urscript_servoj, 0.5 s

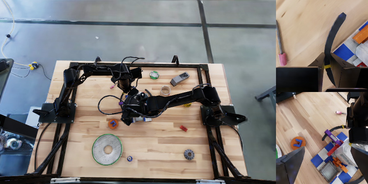R joints 11 119 105 -48 28 37, -9 50 173, 39 48 -78, 81 -58 5, 79. L joints 23 122 91 -58 -1 -27, 149 89 48, 1 0 -100, -66 -75 -1, 9. Camera -314 6 1024, 42 0 -91, 1 -100 1
servoj([0.1866, 2.0687, 1.8301, -0.8407, 0.4893, 0.6536]) # right
rq_move(4) # right
servoj([0.3932, 2.1225, 1.5812, -1.0191, -0.0202, -0.4729]) # left
rq_move(226) # left

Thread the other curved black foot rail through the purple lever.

rq_move(0) # right
servoj([0.3802, 2.0890, 1.5258, -0.9965, -0.0204, -0.5799]) # left
rq_move(255) # left
